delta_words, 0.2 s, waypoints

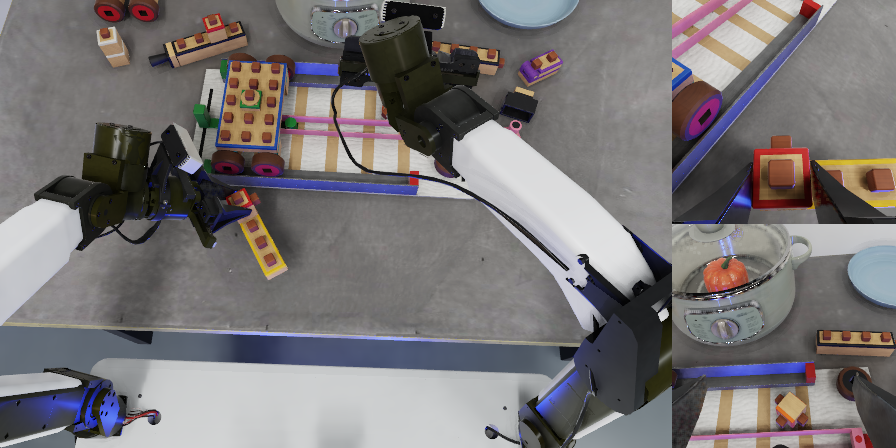R 86 578 457, 4 56 83, 99 7 -10, 87. L -144 699 296, 73 65 21, 46 -23 -86, 31. Camera 795, -1 94 35, 100 1 0

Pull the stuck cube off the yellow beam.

R right 23 up 19 near 4 tipaway 2 ccw 8 tipleft 1 open 1 L right 16 up 9 away 5 tipnear 6 ccw 1 tipright 5 close 31
